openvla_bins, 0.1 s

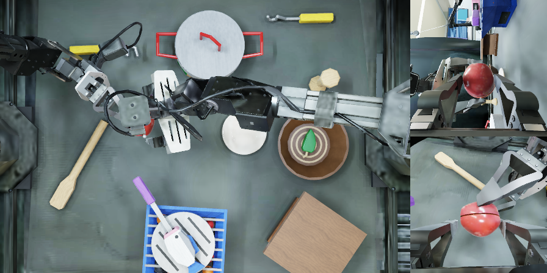R -119 -29 744, -64 17 75, -19 -98 5, 64. L -148 -30 743, 80 60 -2, 0 4 100, 50. Camera 844, 1 -3 -100

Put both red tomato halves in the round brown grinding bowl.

129 129 129 128 128 128 254 128 128 128 128 128 128 43
